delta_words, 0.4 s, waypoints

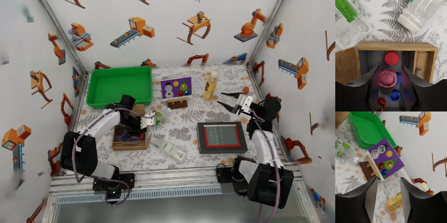R 226 672 481, -89 -4 45, 39 -57 72, 36. L -168 881 417, 49 87 3, 6 1 -100, 34. Camera 950, -2 85 52, 100 2 0

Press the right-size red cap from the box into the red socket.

R right 0 tipaway 0 open 1 L right 4 down 41 tipaway 0 open 1
